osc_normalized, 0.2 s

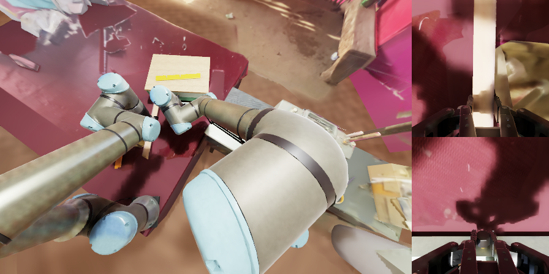R 581 140 36, 41 -2 -91, 8 100 1, 23. L 448 292 64, -5 2 -100, 8 100 2, 34. Camera 180 -2 680, 30 -3 -95, -3 -100 2

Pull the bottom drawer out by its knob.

[-0.080, 0.006, 0.000, 0.000, 0.000, 0.000, 0.99, 0.000, 0.000, 0.000, 0.000, 0.000, 0.000, 1.00]
